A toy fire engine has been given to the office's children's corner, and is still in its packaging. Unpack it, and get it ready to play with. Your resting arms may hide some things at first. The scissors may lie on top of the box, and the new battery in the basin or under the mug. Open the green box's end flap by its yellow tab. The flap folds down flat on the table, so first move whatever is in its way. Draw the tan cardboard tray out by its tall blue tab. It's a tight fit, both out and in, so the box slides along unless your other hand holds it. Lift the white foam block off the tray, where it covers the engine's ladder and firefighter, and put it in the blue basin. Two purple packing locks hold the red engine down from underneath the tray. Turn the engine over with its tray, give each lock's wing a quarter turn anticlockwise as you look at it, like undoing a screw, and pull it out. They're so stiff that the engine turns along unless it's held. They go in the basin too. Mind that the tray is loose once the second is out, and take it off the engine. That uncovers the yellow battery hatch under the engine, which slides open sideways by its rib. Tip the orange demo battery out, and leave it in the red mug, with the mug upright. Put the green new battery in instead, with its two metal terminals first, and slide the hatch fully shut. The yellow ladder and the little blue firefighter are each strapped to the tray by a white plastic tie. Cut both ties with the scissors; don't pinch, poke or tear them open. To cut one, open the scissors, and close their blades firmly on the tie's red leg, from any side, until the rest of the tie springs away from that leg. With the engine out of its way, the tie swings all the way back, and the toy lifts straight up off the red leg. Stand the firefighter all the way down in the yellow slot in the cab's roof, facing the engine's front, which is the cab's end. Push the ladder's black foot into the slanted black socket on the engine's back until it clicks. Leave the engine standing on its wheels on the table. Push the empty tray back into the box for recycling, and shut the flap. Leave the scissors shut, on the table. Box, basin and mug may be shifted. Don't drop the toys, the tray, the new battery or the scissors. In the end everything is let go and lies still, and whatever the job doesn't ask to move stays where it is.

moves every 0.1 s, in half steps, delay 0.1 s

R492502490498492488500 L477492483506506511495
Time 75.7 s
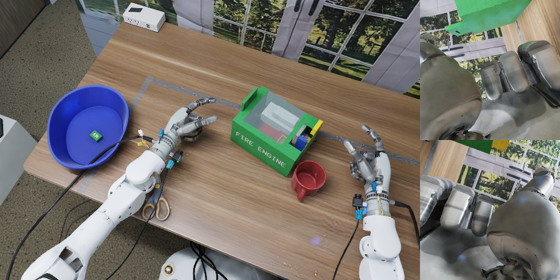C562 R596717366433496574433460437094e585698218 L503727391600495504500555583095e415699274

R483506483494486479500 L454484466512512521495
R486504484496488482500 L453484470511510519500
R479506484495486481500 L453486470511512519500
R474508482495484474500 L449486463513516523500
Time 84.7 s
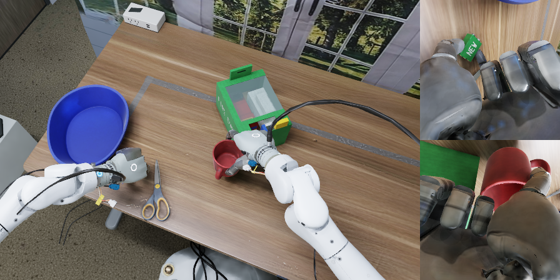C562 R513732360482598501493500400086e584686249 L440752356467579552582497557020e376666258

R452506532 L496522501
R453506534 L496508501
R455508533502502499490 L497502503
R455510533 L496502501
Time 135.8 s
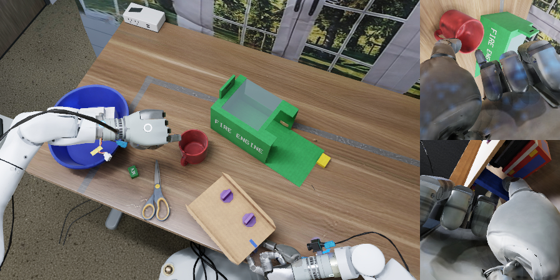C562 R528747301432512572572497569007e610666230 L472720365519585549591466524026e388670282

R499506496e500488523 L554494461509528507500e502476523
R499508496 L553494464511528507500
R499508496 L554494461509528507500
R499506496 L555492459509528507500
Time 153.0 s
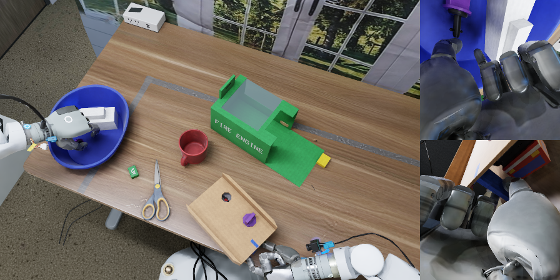C562 R528748301431513572572497569008e610658241 L406745380492596526559484579023e385665281

hold
L519462489503510503500
L539426478508518504500
L552432468510524503500
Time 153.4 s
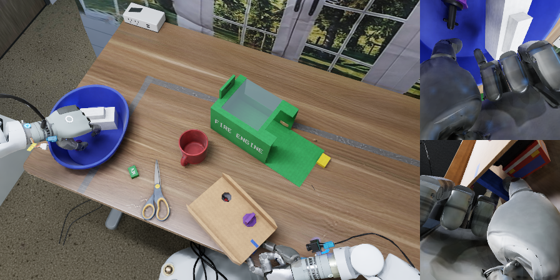C562 R528748301431513572572497569008e610658241 L410737378493596529563482575023e383664279

L554466461510524505500
L557482458510524503500
L559486458510526503500
L562488459510528503500
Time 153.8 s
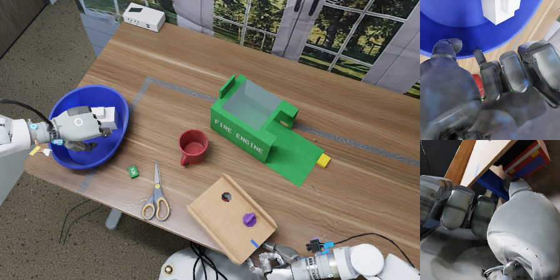C562 R528748301431513572572497569008e610658241 L421731371497593537576478562023e379660273

L562490459509526501500
L560492459509526501500
L562494459509526501500
L558496460506524500500e500512489
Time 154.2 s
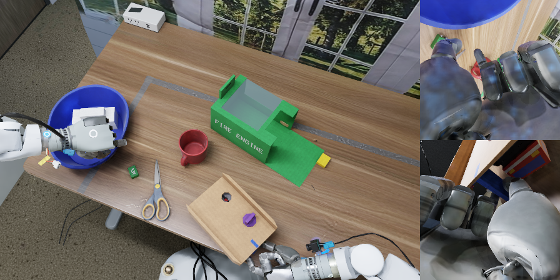C562 R528748301431513572572497569008e610658241 L434729363503590543586476545023e377660270

L559494462506524500500e501514491
L563492463508524499500
L554490468506520500500
L554494466504520501500
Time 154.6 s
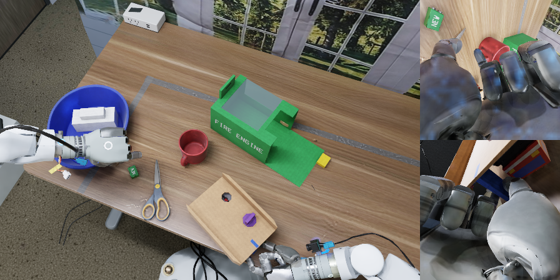C562 R528748301431513572572497569008e610658241 L445728356510588546592474530023e377661269

L559494462507524502500
L546494469505518502500
L547492470505518502500
L556492465505522502500e506508511
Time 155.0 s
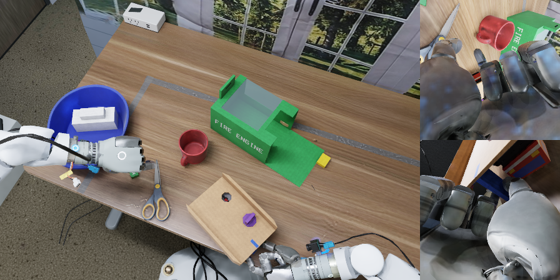C562 R528748301431513572572497569008e610658241 L454727350515587547595475517023e378661269

L542492474504516501500e507514508
L542490476504516501496
L551490471505520502500
L560486466504524505500
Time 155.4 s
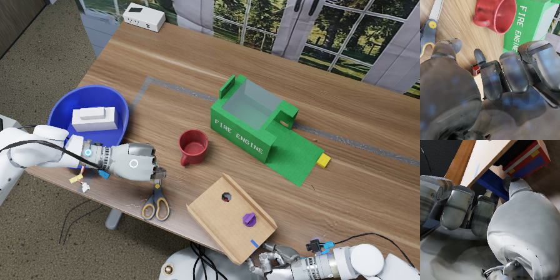C562 R528748301431513572572497569007e610658241 L464725344520585548597475504022e379662272

L556488467504522505500
L554488468504522505500e514506527
L554490468504522505500e517510530
L556486472503520503500
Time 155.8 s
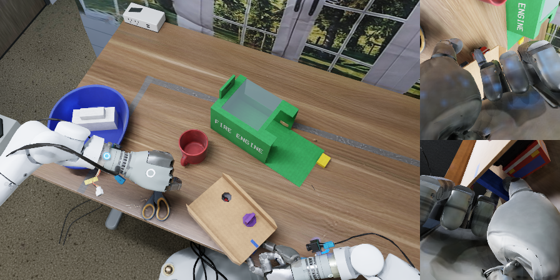C562 R528748301431513572572497569007e610658241 L474723338524585547597479489022e381662278

L556486472504520505500
L555488470502522506500
L557488469502522506500
L556490473502522506500
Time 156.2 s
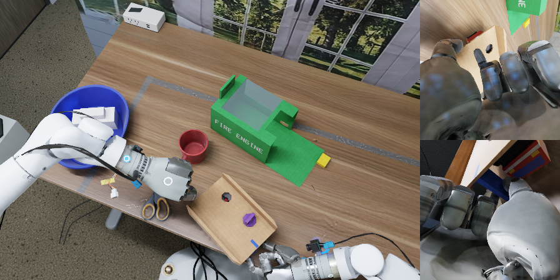C562 R528748301431513572572497569007e610658241 L484722332526586545595483475022e386663285

L558488473502522506500e535492556
L559490475503522508500e538486559
L555492476501522510500
L556494472499522509500
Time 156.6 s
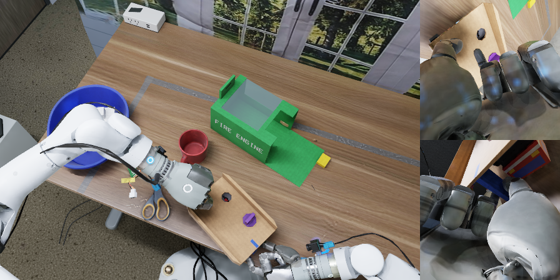C562 R528748301431513572572497569007e610658241 L495720326528587541591489461022e394663296

L559494475498522507500e559498557
L556500478499522509500e560486559
L554504479500522511500
L554506479498522511500
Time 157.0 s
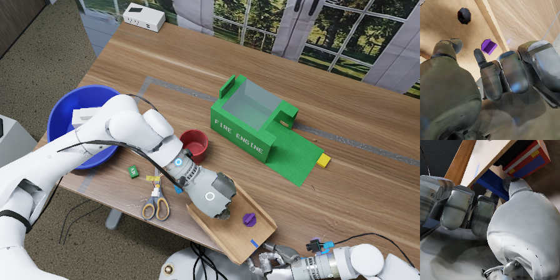C562 R528748301431513572572497569007e610658241 L507720320529589535585493447022e407664307

L555508480498520511500
L547510483498518513500
L540512486498516511500e564464543
L531510491497514510500
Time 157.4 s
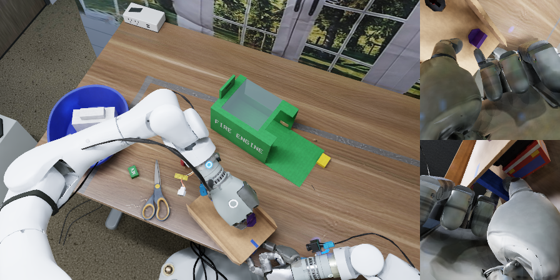C562 R528748301431513572572497569007e610658241 L517722316527592529578498437022e420661315

L516506498500508506500
L514506497499506504500
L511508496498506505500e524466519
L515508495498506505500e525458521
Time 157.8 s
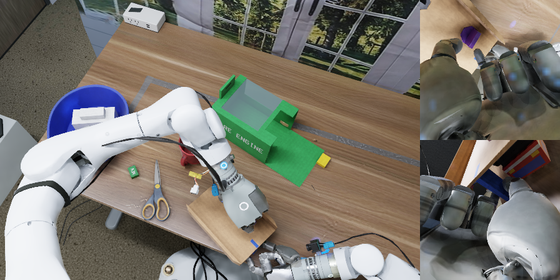C562 R528748301431513572572497569007e610658241 L521723314526593526574499433022e427657319

L510508503500504506500
L511508500500504506500
L512506498499506504500
L512506498499506504500e522466513
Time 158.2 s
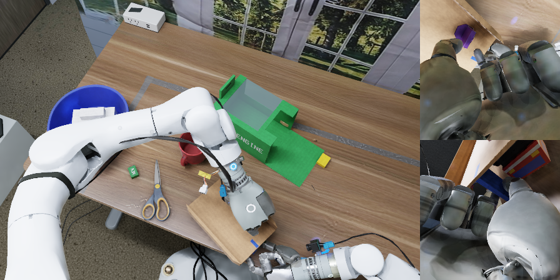C562 R528748301431513572572497569007e610658241 L523725313524594525571501430022e431652322

L506504500e513458512
L498502507
L496502506
L498500505
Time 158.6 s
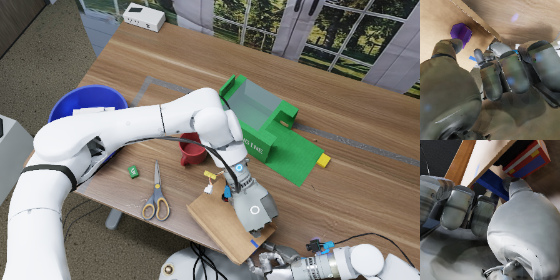C562 R528748301431513572572497569007e610658241 L524725313523594525570502429022e434648323

L499500504
L499500504
L499500504
L499500504
L499500504
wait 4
L499512504
L501522508502500499500
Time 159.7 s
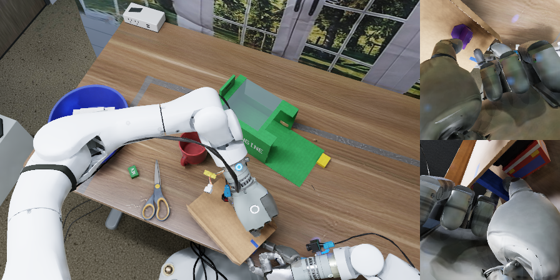C562 R528748301431513572572497569007e610658241 L524726314523594525570502429022e434648323

L500530506
L501532496e501488502
L500528494e501482504
L496522499
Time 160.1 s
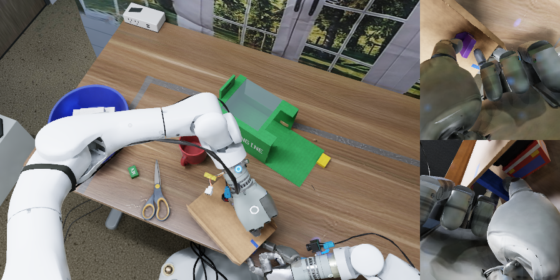C562 R528748301431513572572497569007e610658241 L525731314523594525571502429022e434648323

L498510501500500500480
L499504498500500500480
hold
hold
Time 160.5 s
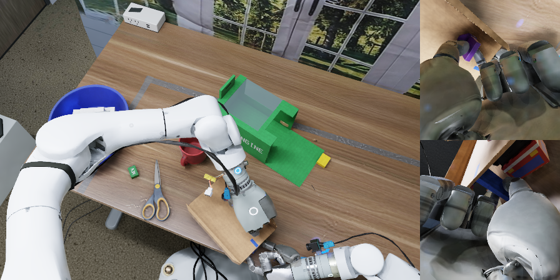C562 R528747301432512572572497569007e610658241 L525732314523594525571502429006e433648323

hold
R497502499 L499502498500484500498
R497502499 L500500500500468500498
R495500498 L500500500500462500498e449508489
R495500498 L499500498500462500498e448504487
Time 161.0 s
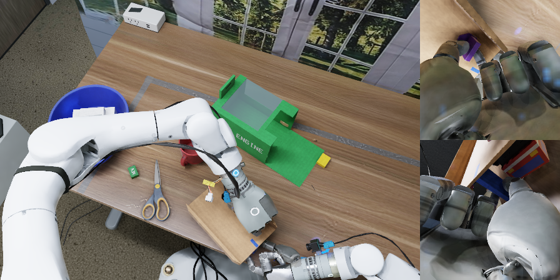C562 R528748301432512572572497569007e610658241 L525733314517594529583502444006e428649322

R493500498 L499500498502462499498
R493500498 L500500500501462497498
R493500498 L502500499499462498498
R493500498 L502500499500460500498
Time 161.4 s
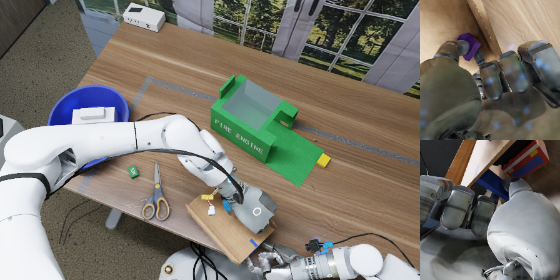C562 R527748301432512572572497569007e610658241 L525733314509594533595502469006e418651318

R492500496 L501500497502460499498
R490500497 L501500497501462497498
R490500497 L501500497499462498498
R490500497 L503500497499460498498
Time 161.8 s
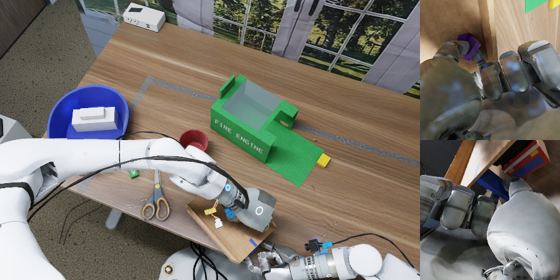C562 R527748301432512572573497569007e610658241 L525733315499594534600502497006e410654313

R490500495 L503500497499460498498
R488500496 L503498497499460498498
R488500496 L502498495499460498498
R487500494 L504498494499462498498
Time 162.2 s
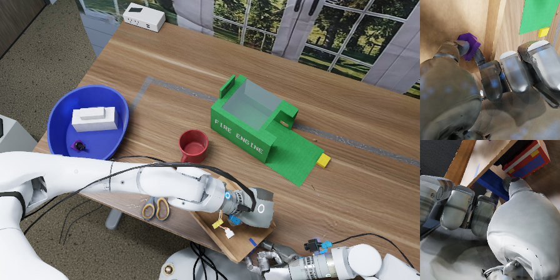C562 R527748302433512573573497568007e610658241 L525733315489594533596502526006e406658310

R487500494 L504498494497462499498
R487500494 L504498494497462499498
R488500491 L507498495499460498498e515550484
R488500491 L508498493499460498498e524556483
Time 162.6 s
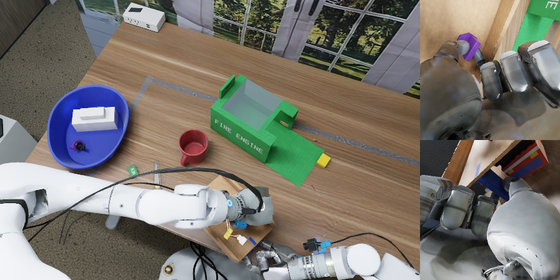C562 R526747302433512573573497568008e610658241 L524733316479594529585503552006e408665307

R490500491 L510498492499460496498
R490500491 L510496492498460494498
R490502491 L509498490496462495498
R490502491 L509498490497462497498
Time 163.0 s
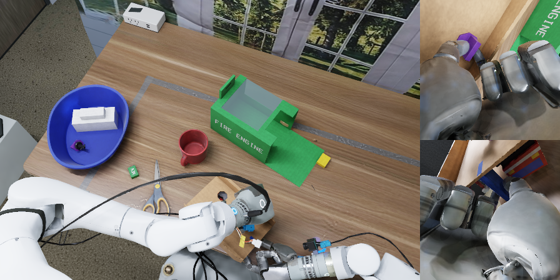C562 R526747302432512573573497568008e610658242 L524733316473594522567502575006e413674304

R491502493 L510498492499478496498
R493502492 L512500492499494496498
R491502493 L511498494
R491502493 L511498494
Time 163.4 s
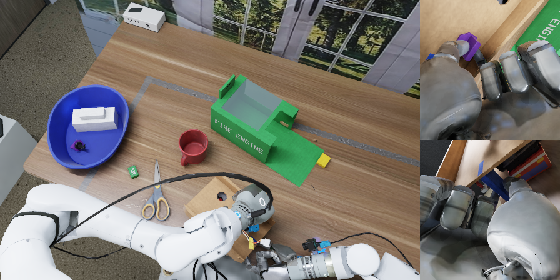C562 R526747302432512573573497569008e610658242 L524733316471594519558502581006e418679303

R491502493 L509498495
R491502493 L509498495
R491502493 L509498495
R491502493 L509498495
R491502493 L509498495
R491502493 L508498493
R491502493 L508498493
R491502493 L509498495
R491502493 L509498495
R497502492 L503498497
R504502492 L499498503
R508502493 L498496501
R511502494 L499496503
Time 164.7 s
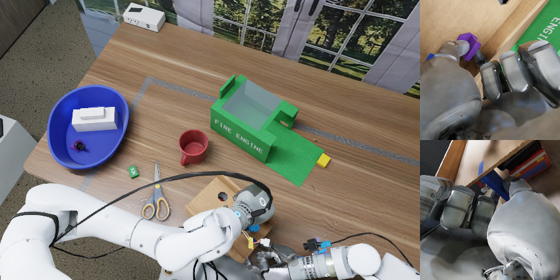C562 R526747301432512572572497569008e610658241 L524733316472594518559502581006e418678304

R508502497 L499490503
R504502499 L497486503e501482515
R504504501 L498488505e502480516
R503502501 L499492504
